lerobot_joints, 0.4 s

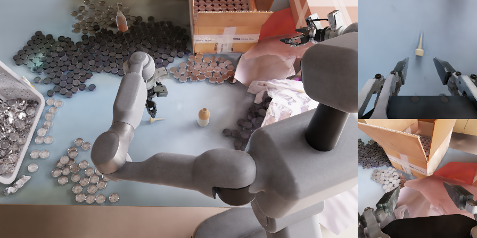R joints -41 -7 2 119 99 -24 12, 536 -324 276, 77 23 -60, 29 -96 0, 88. L joints -5 -41 40 -84 10 27 85, 508 286 82, 0 -6 -100, -100 3 0, 50. Camera -226 450 1243, 48 -19 -85, -36 -93 0
{"right_j1.pos": -41.0, "right_j2.pos": -7.1, "right_j3.pos": 2.2, "right_j4.pos": 119.2, "right_j5.pos": 98.8, "right_j6.pos": -24.1, "right_j7.pos": 12.1, "right_grip.pos": 100, "left_j1.pos": -5.1, "left_j2.pos": -40.6, "left_j3.pos": 40.1, "left_j4.pos": -84.1, "left_j5.pos": 9.5, "left_j6.pos": 26.8, "left_j7.pos": 85.1, "left_grip.pos": 57}

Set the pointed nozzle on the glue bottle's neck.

{"right_j1.pos": -41.0, "right_j2.pos": -7.1, "right_j3.pos": 2.2, "right_j4.pos": 119.2, "right_j5.pos": 98.8, "right_j6.pos": -24.1, "right_j7.pos": 12.1, "right_grip.pos": 100, "left_j1.pos": -9.6, "left_j2.pos": -42.9, "left_j3.pos": 48.4, "left_j4.pos": -84.3, "left_j5.pos": 11.7, "left_j6.pos": 26.6, "left_j7.pos": 83.8, "left_grip.pos": 55}
